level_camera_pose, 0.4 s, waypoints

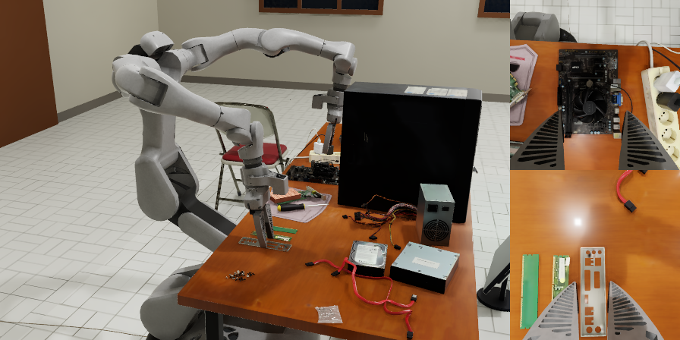R 36 784 1532, 16 98 -6, -34 0 -94, 54. L 293 682 2141, -14 99 4, 29 0 96, 102. Camera 807, 0 34 94, 100 0 0
R509696633516598494466500406054 L573671785486599504529500596102

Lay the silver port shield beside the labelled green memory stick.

R509691633516598494466500406056 L573671785486599504529500596103
